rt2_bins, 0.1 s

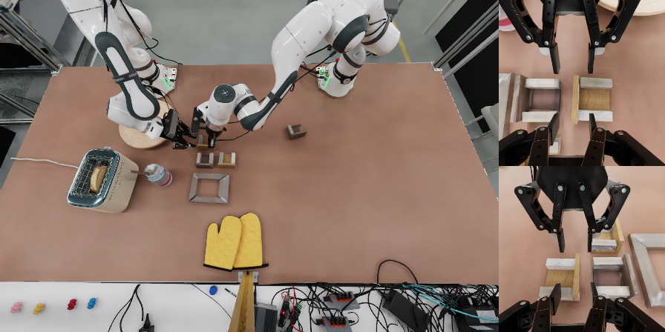R 387 -250 92, 1 67 -75, 100 -1 1, 44. L 387 -170 91, -1 -33 -94, -100 3 0, 44. Camera 828 28 931, -35 -1 -94, 0 100 -1

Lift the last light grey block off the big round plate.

0 128 128 128 128 128 128 130 128 128 128 128 128 128 129
